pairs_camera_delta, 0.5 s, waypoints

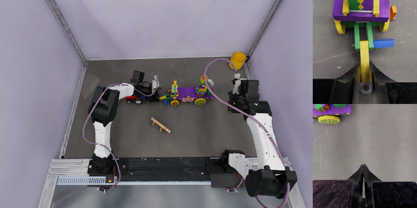R 364 15 864, 6 -14 99, 100 2 -6, 0. L 17 -34 1082, 89 20 41, 5 85 -53, 14. Camera 954, -4 -49 -87

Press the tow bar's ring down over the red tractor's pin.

R: position x=+0 y=+0 z=+0 rotation rx=+0.1 ry=+0.0 rz=+0.0 | L: position x=-17 y=-15 z=-15 rotation rx=+1.7 ry=+1.8 rz=-0.5 grip=-2
